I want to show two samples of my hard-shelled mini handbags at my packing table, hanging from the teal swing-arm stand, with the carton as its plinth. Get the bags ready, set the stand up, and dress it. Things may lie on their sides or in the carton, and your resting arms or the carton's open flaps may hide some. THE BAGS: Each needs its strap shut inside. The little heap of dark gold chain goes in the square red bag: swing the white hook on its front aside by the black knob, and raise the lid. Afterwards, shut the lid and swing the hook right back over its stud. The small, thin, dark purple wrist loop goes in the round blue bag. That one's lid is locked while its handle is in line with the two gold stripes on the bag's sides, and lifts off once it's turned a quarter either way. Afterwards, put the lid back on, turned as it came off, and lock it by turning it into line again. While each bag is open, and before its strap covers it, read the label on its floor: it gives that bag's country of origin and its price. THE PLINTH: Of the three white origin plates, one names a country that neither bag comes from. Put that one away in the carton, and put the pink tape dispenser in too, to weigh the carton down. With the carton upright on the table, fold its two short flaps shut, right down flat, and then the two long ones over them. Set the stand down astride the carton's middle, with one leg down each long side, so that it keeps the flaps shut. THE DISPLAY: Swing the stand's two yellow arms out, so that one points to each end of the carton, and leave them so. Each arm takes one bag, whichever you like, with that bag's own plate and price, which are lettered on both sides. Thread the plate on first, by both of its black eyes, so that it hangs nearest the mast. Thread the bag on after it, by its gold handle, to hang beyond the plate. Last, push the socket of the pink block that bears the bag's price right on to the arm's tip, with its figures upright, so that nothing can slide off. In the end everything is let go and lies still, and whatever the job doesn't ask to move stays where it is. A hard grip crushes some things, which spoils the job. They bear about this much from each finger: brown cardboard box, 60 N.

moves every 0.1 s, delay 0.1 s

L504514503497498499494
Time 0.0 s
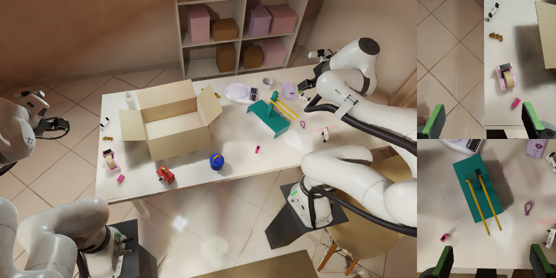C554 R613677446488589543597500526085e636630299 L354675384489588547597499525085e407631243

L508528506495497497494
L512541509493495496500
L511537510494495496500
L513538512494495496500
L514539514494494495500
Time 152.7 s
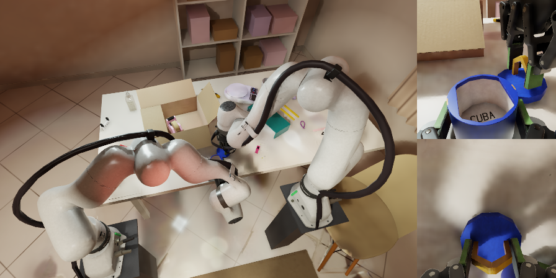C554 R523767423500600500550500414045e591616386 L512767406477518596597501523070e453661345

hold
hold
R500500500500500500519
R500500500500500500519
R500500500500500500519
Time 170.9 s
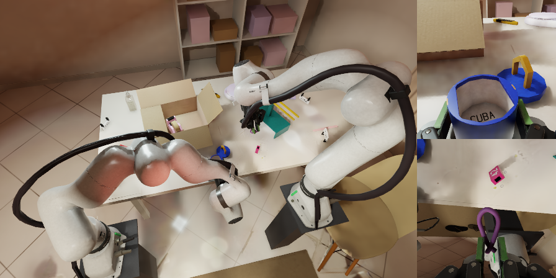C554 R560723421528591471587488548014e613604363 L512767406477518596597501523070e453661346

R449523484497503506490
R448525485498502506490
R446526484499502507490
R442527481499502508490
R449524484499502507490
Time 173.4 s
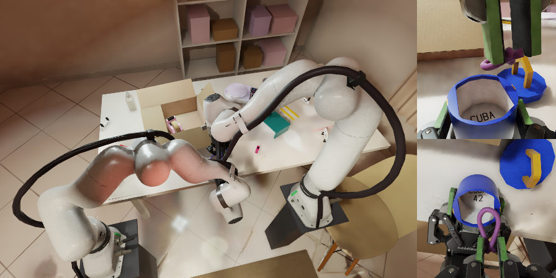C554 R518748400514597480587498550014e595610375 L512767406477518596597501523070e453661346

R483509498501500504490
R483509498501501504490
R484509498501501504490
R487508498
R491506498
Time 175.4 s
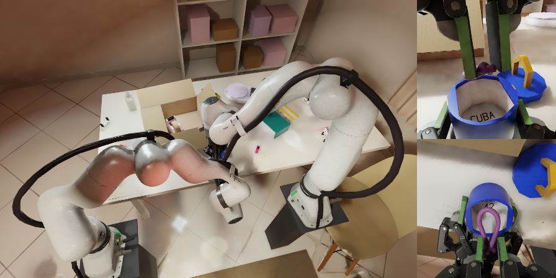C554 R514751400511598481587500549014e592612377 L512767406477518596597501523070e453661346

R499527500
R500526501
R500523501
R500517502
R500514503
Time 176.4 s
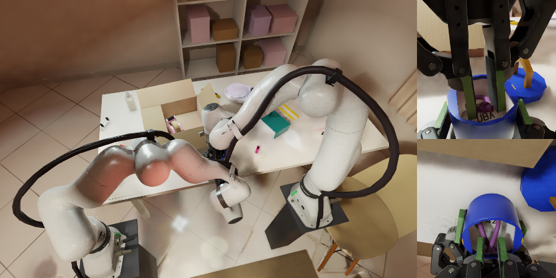C554 R513761399510597479587501549014e587615381 L512767406477518596597501523070e453661346

R500509503
R500507503
R500505503
R500505503
R500504503
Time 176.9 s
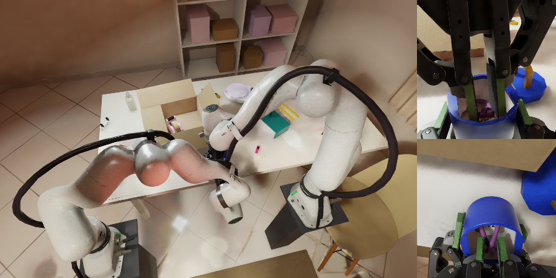C554 R514763399510597480587501549014e586616382 L512767406477518596597501523070e453661345

R500503502
R500502501
hold
hold
hold
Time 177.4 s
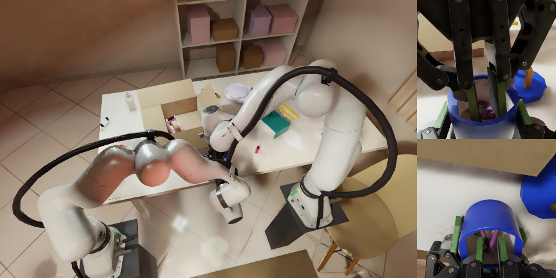C554 R514764400511598481587500549014e586617383 L512767406477518596597501523070e453661345

hold
R499499501499500499514
R499499500499500499511
R500499500499500499511
hold
hold
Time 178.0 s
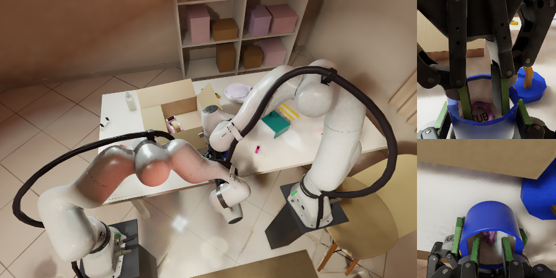C554 R513764400511598481587500549024e586617383 L512767406477518596597500523070e453661346

hold
hold
hold
hold
hold
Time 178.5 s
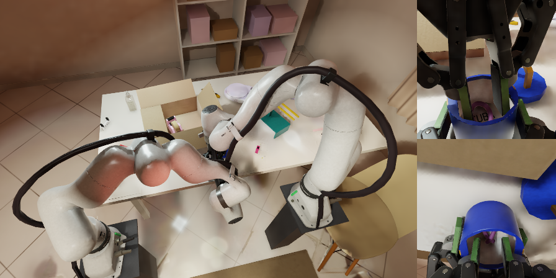C554 R513764400511597480587500549024e585617383 L512767406477518596597500523070e453661345

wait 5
R502485501501503500500
R503470503502507499500
R504467507504515499506
R505465512506521499506
R504467516508527499509 L498502500
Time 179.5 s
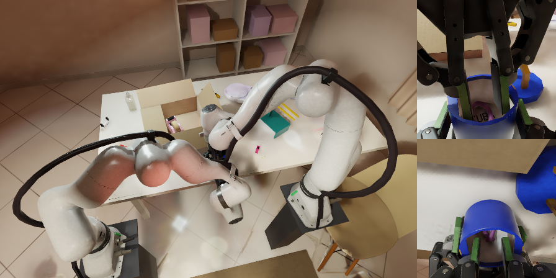C554 R514762400513597480590497544024e586616382 L513766406478517596597500522070e453661345

R505469519509530500509 L497505499
R506471521509531500514 L495507498
R507473523510532500514 L494508497
R511479522509531500507 L494501499
R512487515508530500500 L495500500
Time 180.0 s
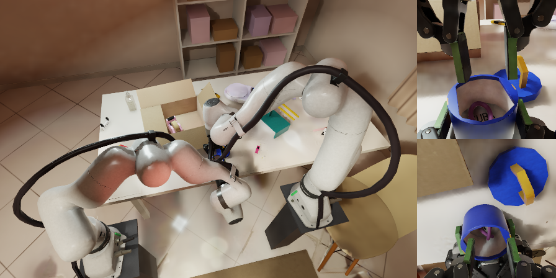C554 R515756406510598484599492512037e590614380 L513767406478516596598500522070e453662345

R511492511507529500507 L495500500
R508495511508528500500 L495500500
R506495511508528501506 L495500500
R506495512509528502500 L495500500
R506495513509528502506 L495500500
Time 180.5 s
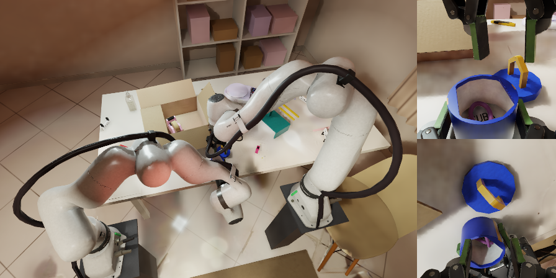C554 R518754411509599486596488475046e593612378 L513767406478516596598500522070e453662345

R507494514509528502500 L495500500
R507494514509528502507 L495500500
R506494514509528503500 L495500500
R506494513509528503512 L495500500
R506494513509528503509 L495500500
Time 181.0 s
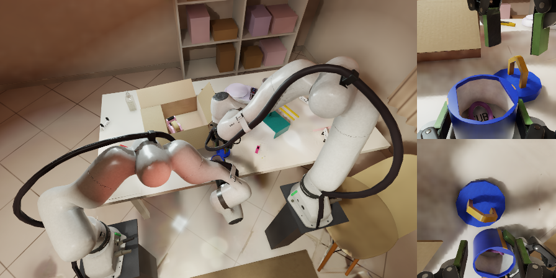C554 R521753416506599491581490443055e594611377 L513767406478516596598500522070e453662345

R506494513508527504507 L495500500
R506495513508527504500 L495500500
R505500510507521504500 L495500500
R503504507506515504500 L495500500
R501506503505510504500 L495500500
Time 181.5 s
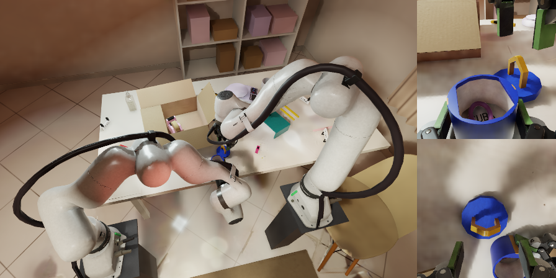C554 R523753421504600495559494420064e595611377 L513767406478516596598500522070e453662345

R500508502504507503500 L496500500
R499509502504506503500 L495500500
R498510503504505503500 L495500500
R498512504504505503500 L495500500
R497510503504504503500 L495500500
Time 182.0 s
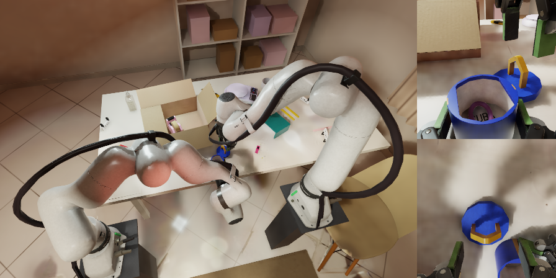C554 R524755422503600497552496415064e595611377 L513767406478516596598500522070e453662345

R497507503503502503500 L496500500
R496504502503501503500 L496500500
R496502502503501503500 L496500500
R496501502503501503500 L496500500
R496501502503501503500 L495500500
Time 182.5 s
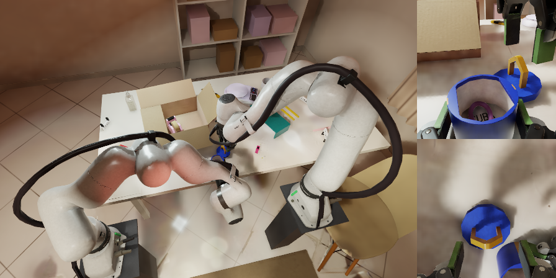C554 R524757422503600497550496414064e594611378 L513767406478516596598500522070e453662345

R497502501503500503500 L496500500
L496500500
L496500500
L495500500
L496500500
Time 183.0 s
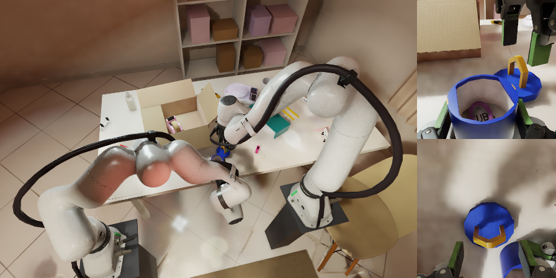C554 R523758422500600500550500413064e594611378 L513767406478516596598500522070e453662345

L496500500
L496500500
L496500500
L496500500
L496500500
L496500500
R500506500 L496500500
R499512500 L496500500
R499517500500499499500 L496500500
R499518500 L496500500
R498518500 L496500500
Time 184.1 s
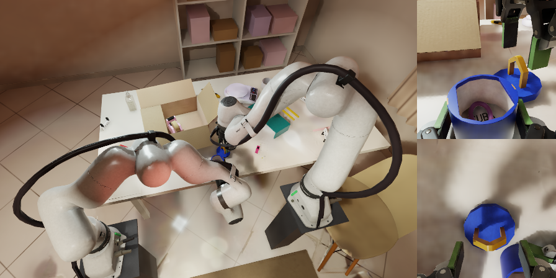C554 R524759422500600500551500414064e593612378 L513767406478516596598500522070e453662345

R497517501 L496500500
R497515501 L496500500
R496515502 L496500500
R496514502 L496500500
R496514502 L496500500
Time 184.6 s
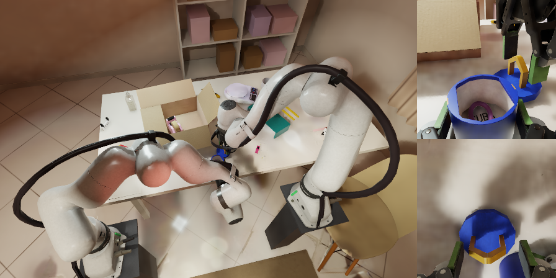C554 R524764422500600500551500414064e590614380 L513767406478516596598500522070e453662345

R496511502 L496500500
R495508502 L496500500
R495506503 L496500500
R495504503 L496500500
R496504503 L496500500
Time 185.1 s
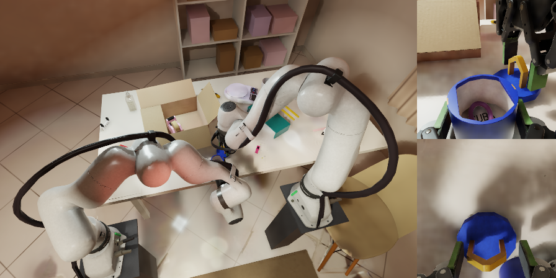C554 R524766422500600500551500414064e589615382 L513767406478516596598500522070e453662345

R496504503 L496500500
R496504502 L496500500
R497503501 L496500500
R498502501 L496500500
L496500500
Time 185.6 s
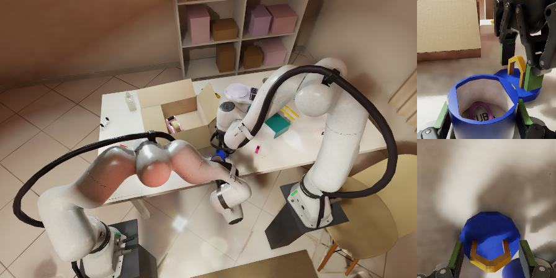C554 R523767422501600500551500414064e588615382 L513767406478516596598500522070e453662345

L496500500
L496500500
L496500500
L496500500
L496500500
L496500500
L496500500
L496500500
L496500500
R501499499500500500460 L496500500
R501499499500500500460 L496500500
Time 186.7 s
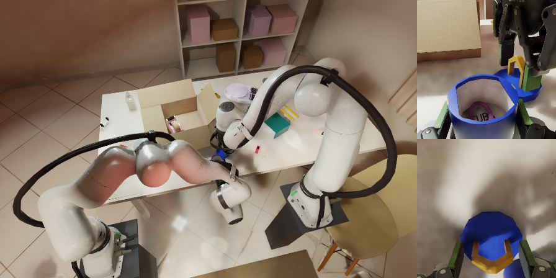C554 R523767423501600500551500414063e587616383 L513767406478516596598500522070e453662345

R501499499500500500460 L496500500
R501499499500500500460 L496500500
R501499499500500500460 L496500500
R501499499500500500460 L496500500
R501499499500500500460 L496500500
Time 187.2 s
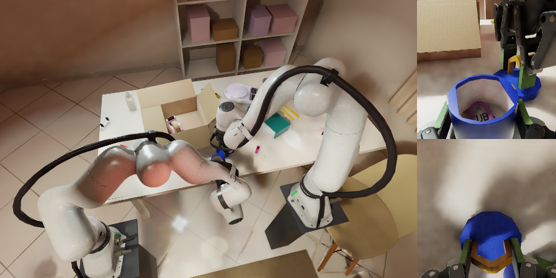C554 R523767423501600500551500414045e588616382 L513767406478516596598500522070e453662345

L496500500
L496500500
L496500500
L496500500
L496500500
L496500500
L496500500
L496500500
R500481500 L496500500
R500462500 L496500500
R496449487498500503490 L496500500
R492442473495500505490 L496500500
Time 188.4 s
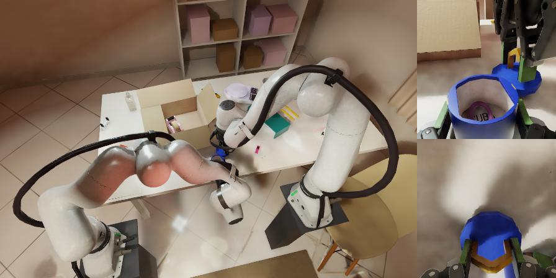C554 R522763423500600501551501414045e590614380 L513767406478516596598500522070e453662345

R490454461493499507490 L496500500
R491469459493498507490 L496500500
R494484463494497506490 L496500500
R495493470494497505490 L496500500
R495497476495498505490 L496500500
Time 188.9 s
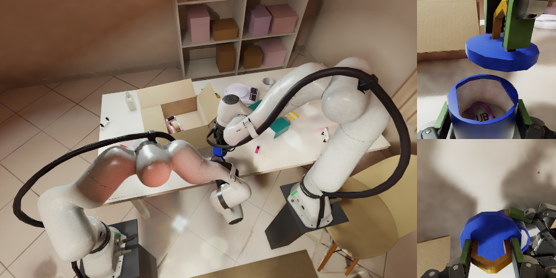C554 R517749411492600496550501414045e600608370 L513767406478516596598500522070e453662345

R494498482495498505490 L496500500
R493501487497498504490 L496500500
R493504490498498504490 L496500500
R493506492498499504490 L496500500
R494508492498499504490 L496500500
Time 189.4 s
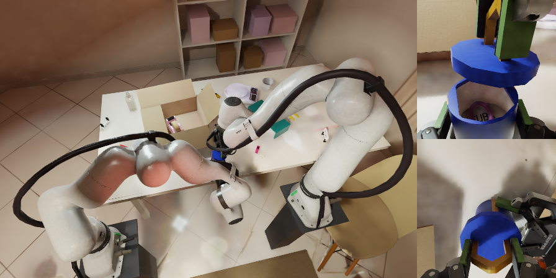C554 R517748406488599493551500414045e601607368 L513767406478516596598500522070e453662345

R494510493498499503490 L496500500
R493510494498498503490 L496500500
R493508496498498502490 L496500500
R493507498498499502490 L496500500
R493507499 L496500500
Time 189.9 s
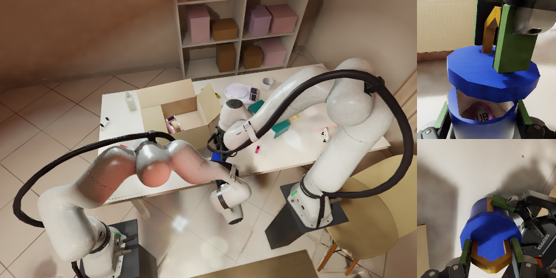C554 R517749404487599492551500414045e601607368 L513767406478516596598500522070e453662345

R493507499 L496500500
R493507499 L496500500
R493506500 L496500500
R494504501 L496500500
R495502502 L496500500
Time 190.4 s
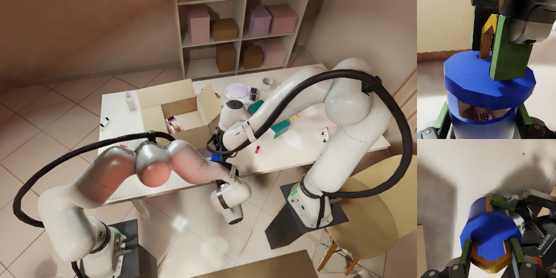C554 R516751403486599491552500414045e600608369 L513767406478516596598500522070e453662345

R496500502 L496500500
R498499502 L496500500
R499498501 L496500500
L496500500
R502499500 L496500500
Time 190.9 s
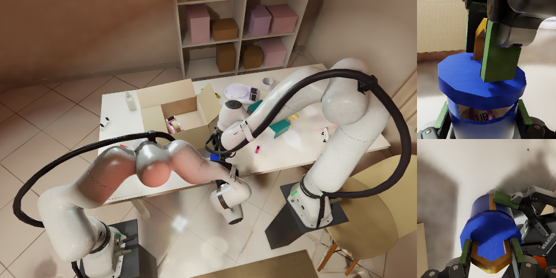C554 R514751403485598491552500414045e598608370 L513767406478516596598500522070e453662345

R502499500 L496500500
R502499500 L496500500
R502499500 L496500500
R502499500 L496500500
R502499499 L496500500
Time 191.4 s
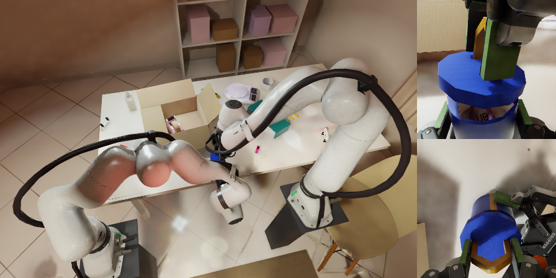C554 R514751404485598491552500414045e598608370 L513767406478516596598500522070e453662345

R502499499 L496500500
R502503499 L496500500
R503507499 L496500500
R503510499500499499490 L496500500
R503513499 L496500500
R501512499 L496500500
R498510499 L496500500
R496507499 L496500500
R494506499 L496500500
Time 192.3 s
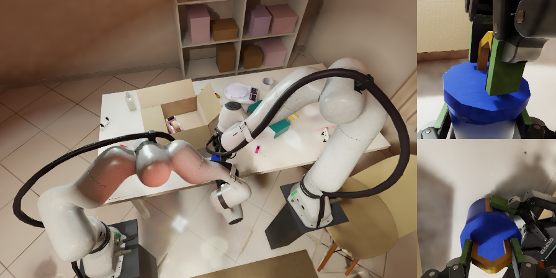C554 R515754402487599489552498415045e597609371 L513767406478516596598500522070e453662345

R494505500503499498490 L496500500
R493506500504500496490 L496500500
R493507500506500493490 L496500500
R493508499507501491490 L496500500
R495508499507501489490 L496500500
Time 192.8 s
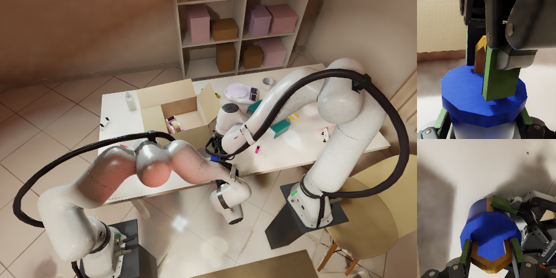C554 R515755402490599493553500416045e596609371 L513767406478516596598500522070e453662345

R496508499506501488490 L496500500
R497507500504501491490 L496500500
R497506500503502494490 L496500500
R498506500502501496490 L496500500
R498505500502501497490 L496500500
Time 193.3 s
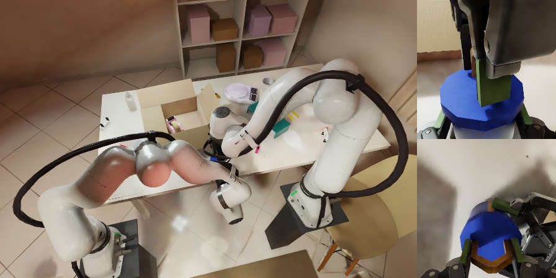C554 R514756402499600498553499415045e593610372 L513767406478516596598500522070e453662345

R498503500501501497490 L496500500
R498503500 L496500500
R498502500 L496500500
R499502500 L496500500
L496500500
